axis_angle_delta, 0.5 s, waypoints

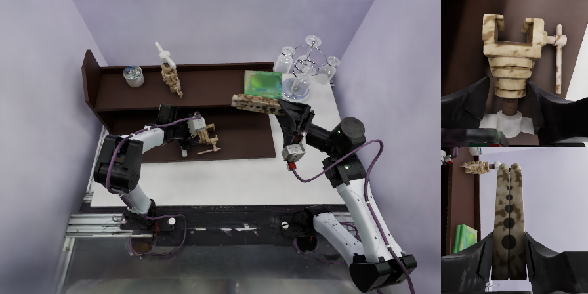R 256 -128 404, 43 90 5, 3 -6 100, 44. L 353 150 62, 35 -70 -62, -93 -34 -14, 58. Camera -167 39 971, 46 0 -89, 3 -100 2

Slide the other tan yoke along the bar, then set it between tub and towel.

right position: 0.0 0.0 0.0; gripper: 0.0
left position: -0.6 0.3 -1.0; rotation: 0.52 0.85 -0.10 2.1; gripper: 5.7
